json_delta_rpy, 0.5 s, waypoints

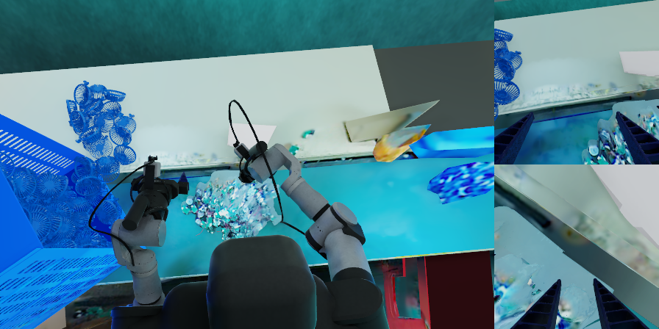R 483 -43 25, 27 25 -93, 59 -81 -5, 41. L 440 225 226, 80 -12 -59, -16 -99 -2, 103. Camera 78 -14 1220, 35 -2 -94, -9 -100 -1

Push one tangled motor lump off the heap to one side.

{"right": {"position": {"x": -10.5, "y": 62.3, "z": 6.1}, "rotation": {"roll": -0.9, "pitch": -6.5, "yaw": 17.6}, "grip": 0.39}}
